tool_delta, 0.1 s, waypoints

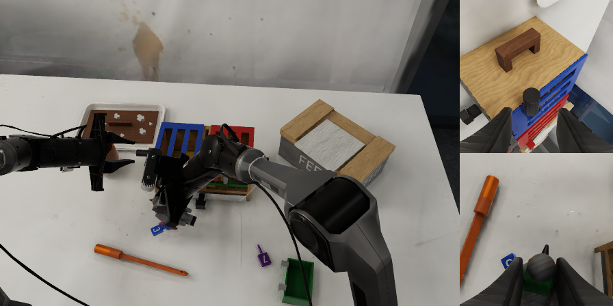R -148 714 455, -61 79 5, 6 -2 100, 25. L -229 679 564, 66 57 48, 6 -68 73, 35. Camera 821, 0 77 64, 100 0 0

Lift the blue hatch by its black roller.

R500500500500500500475 L499499499500500500501
